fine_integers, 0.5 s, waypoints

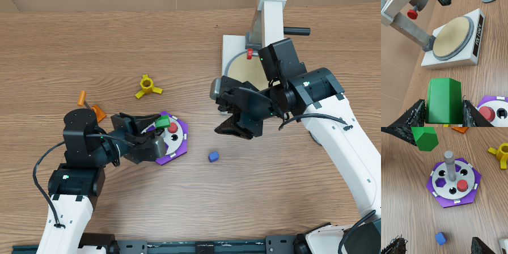R 281 -36 228, 2 68 -73, 97 -19 -15, 49. L 279 109 211, 53 -76 -37, -72 -18 -67, 28. Camera 26 45 903, 33 -1 -94, -3 -100 1
28127,-3557,22751,-19709,-15276,-6252,4943,27894,10943,21105,16111,-19606,17095,2772

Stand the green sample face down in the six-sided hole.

28430,-870,23503,-17827,-16452,-6978,5028,27631,4922,20599,13576,-17268,17572,0
